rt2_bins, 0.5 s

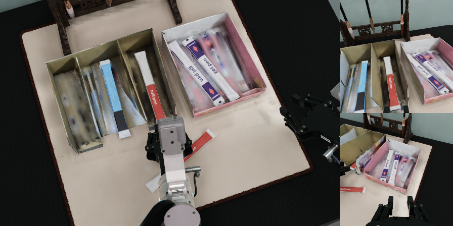R 419 -261 122, 78 41 -47, 47 -88 1, 28. L 461 -25 55, 85 -13 -50, -15 -99 0, 28. Camera 179 49 1000, 31 -9 -95, -28 -96 0

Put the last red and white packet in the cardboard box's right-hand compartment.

0 128 128 128 128 128 128 156 100 132 129 127 127 61 158
